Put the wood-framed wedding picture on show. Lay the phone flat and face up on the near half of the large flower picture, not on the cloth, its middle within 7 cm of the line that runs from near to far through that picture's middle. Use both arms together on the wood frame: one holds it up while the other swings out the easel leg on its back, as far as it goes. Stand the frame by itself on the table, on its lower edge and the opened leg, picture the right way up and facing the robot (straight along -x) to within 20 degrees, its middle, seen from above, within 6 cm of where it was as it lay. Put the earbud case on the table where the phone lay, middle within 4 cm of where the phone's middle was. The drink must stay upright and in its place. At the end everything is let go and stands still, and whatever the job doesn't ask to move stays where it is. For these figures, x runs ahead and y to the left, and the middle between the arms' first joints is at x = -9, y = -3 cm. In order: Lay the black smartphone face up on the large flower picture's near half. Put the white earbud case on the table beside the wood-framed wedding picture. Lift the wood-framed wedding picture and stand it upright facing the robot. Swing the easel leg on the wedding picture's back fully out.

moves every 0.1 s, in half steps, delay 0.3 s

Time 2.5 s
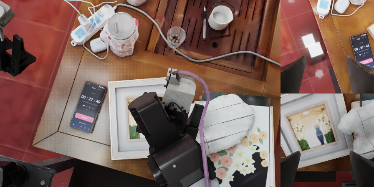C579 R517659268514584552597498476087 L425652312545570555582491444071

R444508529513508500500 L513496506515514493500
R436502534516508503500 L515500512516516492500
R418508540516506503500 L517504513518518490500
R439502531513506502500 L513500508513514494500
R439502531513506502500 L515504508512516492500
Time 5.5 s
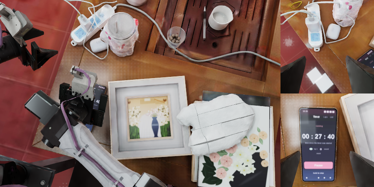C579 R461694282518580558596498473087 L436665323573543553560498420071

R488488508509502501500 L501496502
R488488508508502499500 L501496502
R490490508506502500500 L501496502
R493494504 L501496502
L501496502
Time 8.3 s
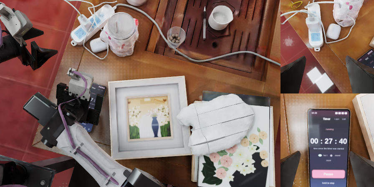C579 R456700285517577562596501472087 L436664324573543554560498420071

R514524491496500495500
R514524491496500495500
R514524491496500495500
R514524491494500496500
R514524491492500496500
R512524492493500498500
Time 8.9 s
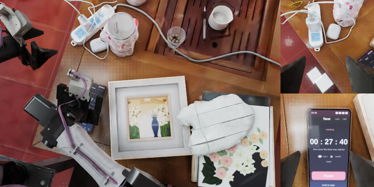C579 R456701285518576563596501472087 L436664324573543554560498420071

R512506492493500498500
R514488491493500498500
R512490492493500498500
R509490495494500500500
R501492502
R503498503
R503504503
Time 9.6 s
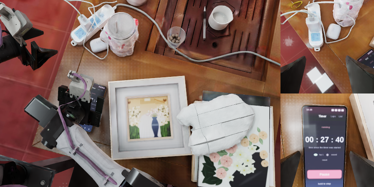C579 R458701283520577561596498472087 L436664324573543554560498420071

R503510503
R505506503
R505508503
R505510503
R505508503
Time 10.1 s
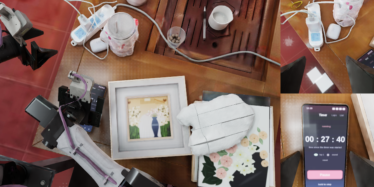C579 R457702283519577561596498472087 L436664324573543554560498420071

R505506503
R505506503
R505506503
R505506503
R505506503
R504506501
R504506501
R504506499
R504506499
R504506499
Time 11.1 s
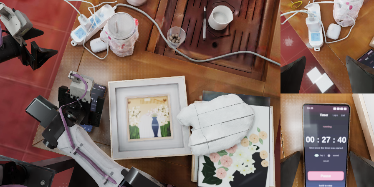C579 R457703283518577561596499472087 L436664324573543554560498420071

R503504497497500499460
R503506497497500499460
R504504499497500499460
R505504496497500499460
R505504496497500499460
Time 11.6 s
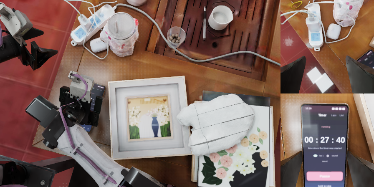C579 R457703284518577561596500472077 L436664324573543554560498420071

R503504497
R503504497
R496496499
R488486502
R479472505
R471458508
R467440509
R461424511504500507490
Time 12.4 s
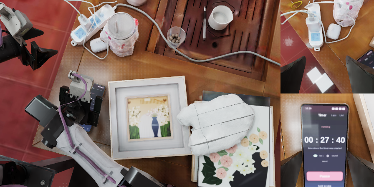C579 R457703284519577560596498472078 L436664324573543554560498420071

R464402512510500511490
R465384514515500514490
R492380501518504515490
R518390490520510516490
R542390475520514515490
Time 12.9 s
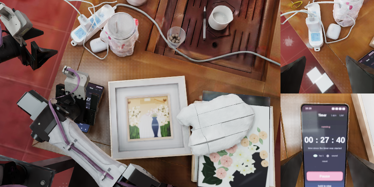C579 R456698283524580555595491472078 L436664324573543554560498420071

R527380487523510518490
R532372494525516519490
R546384493524520515490
R568396488520526510490
R551404495520522510490
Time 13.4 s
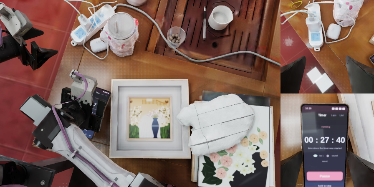C579 R462692278526581553594492467078 L436664324573543554560498420071

R554402499523522511490
R566402497523524511490
R580400492522528509490
R558404502522522509490
R558408502524524509490
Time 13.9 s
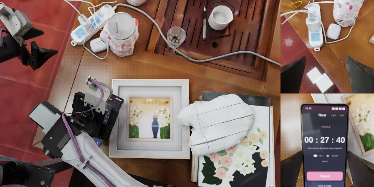C579 R473687272532581550590492456078 L436664324573543554560498420071

R566414495522524508490
R582412485519528506490
R561414499522522509490
R559416499525522511490
R567420492522522508490
